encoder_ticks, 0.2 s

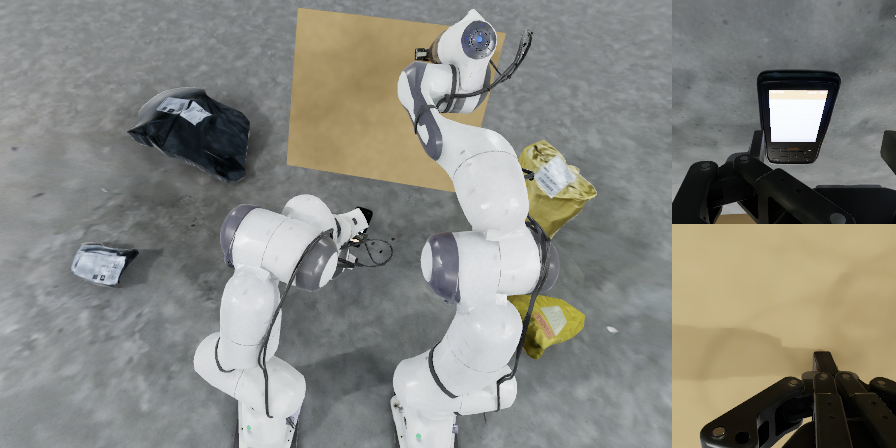R joints 2 11 -1 -85 3 147 -5, 794 -192 567, 77 4 -64, -6 100 0, 0. L joints -23 20 -1 -147 -11 199 5, 528 13 69, 49 -17 -85, 32 95 0, 88. Camera -156 32 1220, 53 2 -85, 4 -100 1
2074,2177,2039,1076,2087,3718,1991,0,1783,2279,2031,378,1922,4311,2102,88

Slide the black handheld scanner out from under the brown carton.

2066,2202,2041,1107,2100,3712,1973,0,1752,2277,2051,393,1903,4287,2112,88
